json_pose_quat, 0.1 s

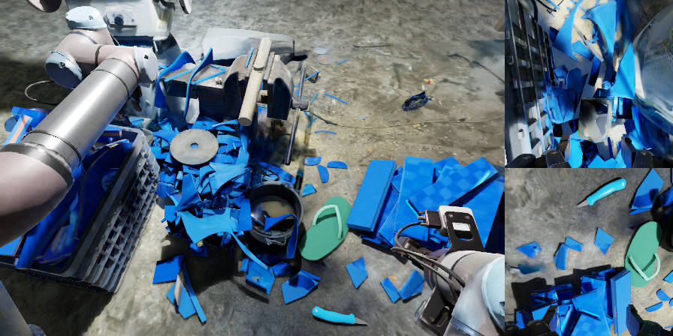R 333 -289 330, 40 -20 -90, 45 89 0, 76. L 655 520 217, -1 -1 -100, 99 -12 -1, 58. Camera 127 4 857, 54 12 -83, 23 -97 1
{"right": {"position": [0.333, -0.289, 0.330], "rotation": [0.223, 0.224, 0.947, -0.050], "gripper": 0.076}, "left": {"position": [0.655, 0.520, 0.217], "rotation": [0.001, 0.748, 0.664, -0.006], "gripper": 0.058}}

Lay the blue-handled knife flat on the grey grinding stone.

{"right": {"position": [0.301, -0.231, 0.260], "rotation": [0.216, 0.400, 0.885, -0.096], "gripper": 0.064}, "left": {"position": [0.630, 0.508, 0.324], "rotation": [0.024, 0.662, 0.749, -0.020], "gripper": 0.069}}
